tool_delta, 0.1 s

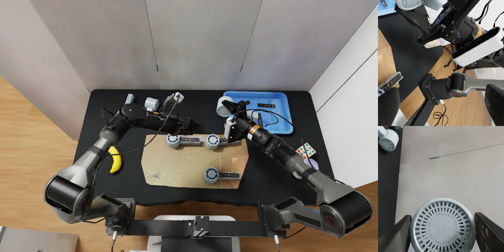R 131 722 441, -62 23 75, 0 -96 29, 59. L 23 673 333, 91 42 -2, 38 -85 -38, 86. Camera 1013, 0 89 46, 100 0 0

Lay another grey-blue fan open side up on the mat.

R525506479491509476459 L500500500500500500501
